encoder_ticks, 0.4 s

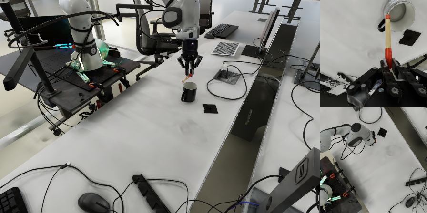R joints 69 46 -56 -116 28 148 49, 627 111 218, 24 -30 -92, 73 68 -3, 15. Camera 910 -634 686, -39 64 -66, 85 52 0
2838,2568,1415,728,2365,3737,2610,15

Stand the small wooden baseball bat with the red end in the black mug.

2869,2628,1390,785,2357,3701,2708,0
